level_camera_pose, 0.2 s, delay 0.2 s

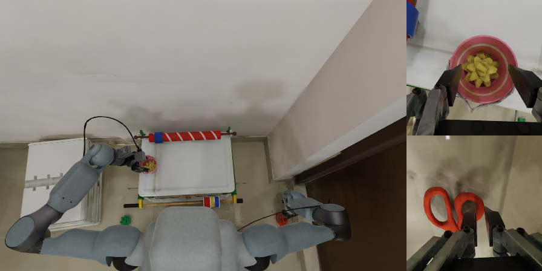R 558 1535 55, 16 95 -27, 99 -14 7, 12. L -273 1169 308, 45 88 10, 25 -2 -97, 61. Camera 1568, 1 93 37, 100 -2 0
R640884264516595473599486507012 L432792327545588510525498403061

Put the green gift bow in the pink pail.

R640877264515595473599486507000 L425787316545588514530500405084
